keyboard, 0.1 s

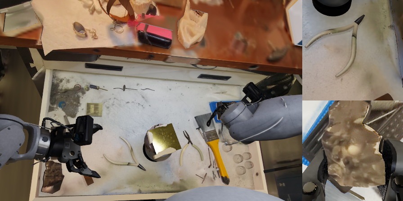R 496 801 263, 38 84 39, 71 1 -71, 48. L 34 723 94, 93 36 -4, 3 -17 -99, 121. Camera 854, 22 92 33, 97 -24 0

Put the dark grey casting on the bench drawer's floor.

R> r1 x28
